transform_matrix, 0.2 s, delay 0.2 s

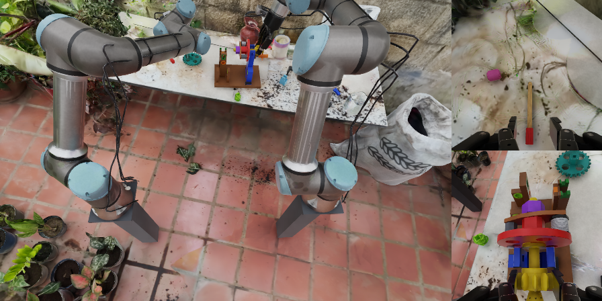R 628 -202 168, -15 36 -92, 99 -1 -16, 45. L 731 212 95, 33 35 -88, 64 -77 -7, 44. Camera -341 3 944, 49 -4 -87, -4 -100 2
right matrix: 0.070 0.986 -0.149 0.628 0.932 -0.011 0.363 -0.202 0.356 -0.164 -0.920 0.168; gripper: 0.045
left matrix: 0.696 0.639 0.328 0.731 0.537 -0.766 0.354 0.212 0.477 -0.070 -0.876 0.095; gripper: 0.044

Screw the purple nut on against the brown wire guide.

right matrix: 0.071 0.986 -0.149 0.628 0.932 -0.012 0.363 -0.201 0.357 -0.165 -0.920 0.145; gripper: 0.005
left matrix: 0.696 0.639 0.328 0.731 0.537 -0.766 0.354 0.213 0.477 -0.071 -0.876 0.095
